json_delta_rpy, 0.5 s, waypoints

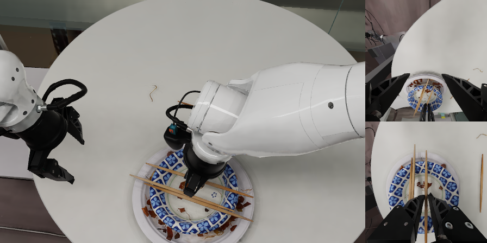R 398 -46 105, 8 15 -99, 91 -42 0, 5. L 426 188 137, -5 -31 -95, 99 -16 0, 71. Camera 67 -17 827, 54 -1 -84, -2 -100 0

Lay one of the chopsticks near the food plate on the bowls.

{"right": {"position": {"x": 0.0, "y": 2.0, "z": -6.0}, "rotation": {"roll": -0.2, "pitch": 0.0, "yaw": -0.1}, "grip": 0.24}, "left": {"position": {"x": 0.4, "y": 0.5, "z": 0.6}, "rotation": {"roll": 0.0, "pitch": -0.1, "yaw": 0.0}, "grip": 1.00}}
